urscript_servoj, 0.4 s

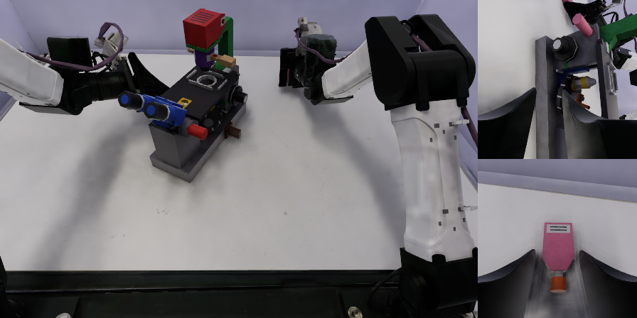R joints 9 139 86 38 2 -1, 634 -218 26, 96 11 -27, 12 -99 2, 62. L joints -6 117 59 35 47 -40, 454 119 81, 56 -79 -27, -32 -50 80, 37. Camera -85 -25 483, 64 -4 -76, -3 -100 3
servoj([0.1499, 2.4305, 1.4995, 0.6617, 0.0279, -0.0119]) # right
rq_move(82) # right
servoj([-0.1090, 2.0382, 1.0264, 0.6129, 0.8123, -0.6905]) # left
rq_move(151) # left

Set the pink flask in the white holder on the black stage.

servoj([0.1482, 2.4333, 1.4966, 0.6648, 0.0293, -0.0045]) # right
rq_move(80) # right
rq_move(149) # left
